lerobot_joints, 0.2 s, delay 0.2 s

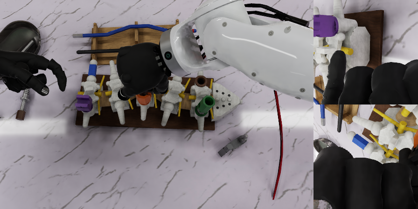R joints -30 -61 8 -86 -74 -43 -2, 413 38 124, -1 -4 -100, -16 -99 4, 38, tips -23 -114 211, -12 -162 204, -24 -125 103, -9 -127 94, 10 -120 89. L joints 57 -46 -55 -58 -8 -11 -68, 406 239 112, -59 -80 -10, 50 -27 -82, 43, tips -15 132 200, -7 180 194, -15 136 94, 0 135 82, 16 127 79. Camera 151 -2 700, 35 2 -93, 0 -100 -2
{"right_j1.pos": -30.1, "right_j2.pos": -61.0, "right_j3.pos": 8.1, "right_j4.pos": -85.7, "right_j5.pos": -74.2, "right_j6.pos": -42.6, "right_j7.pos": -1.8, "right_grip.pos": 40, "right_thumb_x.pos": -22.5, "right_thumb_y.pos": -114.4, "right_thumb_z.pos": 210.8, "right_index_x.pos": -11.8, "right_index_y.pos": -162.0, "right_index_z.pos": 204.1, "right_middle_x.pos": -24.2, "right_middle_y.pos": -124.9, "right_middle_z.pos": 103.2, "right_ring_x.pos": -8.6, "right_ring_y.pos": -126.9, "right_ring_z.pos": 94.0, "right_little_x.pos": 9.8, "right_little_y.pos": -120.1, "right_little_z.pos": 89.2, "left_j1.pos": 57.5, "left_j2.pos": -45.7, "left_j3.pos": -55.1, "left_j4.pos": -58.4, "left_j5.pos": -7.6, "left_j6.pos": -10.9, "left_j7.pos": -68.5, "left_grip.pos": 46, "left_thumb_x.pos": -14.6, "left_thumb_y.pos": 132.0, "left_thumb_z.pos": 200.5, "left_index_x.pos": -6.8, "left_index_y.pos": 180.0, "left_index_z.pos": 194.1, "left_middle_x.pos": -14.8, "left_middle_y.pos": 135.7, "left_middle_z.pos": 93.9, "left_ring_x.pos": 0.3, "left_ring_y.pos": 135.5, "left_ring_z.pos": 82.4, "left_little_x.pos": 15.9, "left_little_y.pos": 126.5, "left_little_z.pos": 79.4}

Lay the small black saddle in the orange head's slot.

{"right_j1.pos": -30.2, "right_j2.pos": -61.4, "right_j3.pos": 7.6, "right_j4.pos": -85.5, "right_j5.pos": -74.8, "right_j6.pos": -42.6, "right_j7.pos": -1.7, "right_grip.pos": 25, "right_thumb_x.pos": -22.9, "right_thumb_y.pos": -114.9, "right_thumb_z.pos": 210.7, "right_index_x.pos": -11.9, "right_index_y.pos": -162.2, "right_index_z.pos": 204.2, "right_middle_x.pos": -24.2, "right_middle_y.pos": -124.9, "right_middle_z.pos": 103.2, "right_ring_x.pos": -8.6, "right_ring_y.pos": -126.9, "right_ring_z.pos": 94.0, "right_little_x.pos": 9.7, "right_little_y.pos": -120.1, "right_little_z.pos": 89.2, "left_j1.pos": 57.5, "left_j2.pos": -45.7, "left_j3.pos": -55.1, "left_j4.pos": -58.4, "left_j5.pos": -7.6, "left_j6.pos": -10.9, "left_j7.pos": -68.5, "left_grip.pos": 48, "left_thumb_x.pos": -14.3, "left_thumb_y.pos": 132.1, "left_thumb_z.pos": 200.4, "left_index_x.pos": -6.7, "left_index_y.pos": 179.9, "left_index_z.pos": 194.0, "left_middle_x.pos": -14.9, "left_middle_y.pos": 135.8, "left_middle_z.pos": 93.9, "left_ring_x.pos": 0.2, "left_ring_y.pos": 135.5, "left_ring_z.pos": 82.4, "left_little_x.pos": 15.9, "left_little_y.pos": 126.5, "left_little_z.pos": 79.4}
